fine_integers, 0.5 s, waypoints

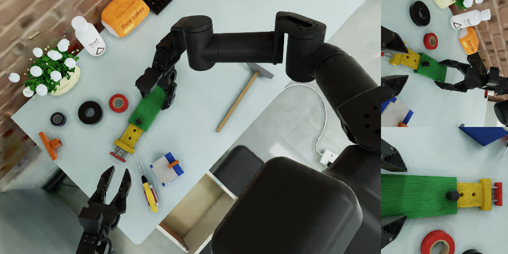R 466 -77 17, -9 48 -87, 98 20 0, 70. L 357 152 137, 47 -75 -47, -85 -53 0, 37. Camera 199 22 998, 11 -12 -99, -73 -69 0
46645,-7663,1727,-17166,-20937,-4569,7022,35653,15198,13747,20425,-11319,12287,3674

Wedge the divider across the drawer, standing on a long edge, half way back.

46540,-7840,1624,-17142,-20941,-4536,2968,36715,14714,13072,20382,-11475,11847,3603
